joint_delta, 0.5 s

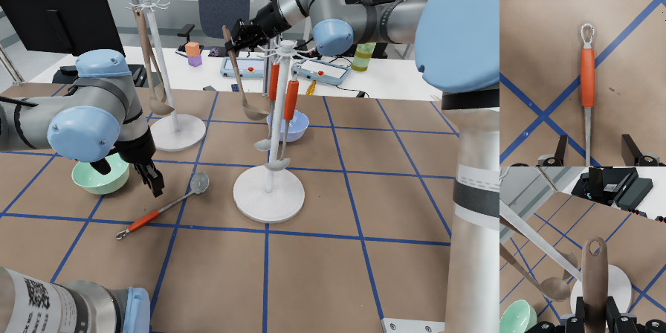R joints 103 -55 73 -140 -44 -12, 708 125 320, 19 79 -58, 69 -53 -49, 21. L joints -81 -81 -137 -51 90 -127, 359 294 105, 0 0 -100, 70 72 0, 50. Camera -35 30 598, 70 4 -71, 7 -100 2

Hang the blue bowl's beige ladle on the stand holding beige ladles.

R557586459150584387479 L500500500500500500499
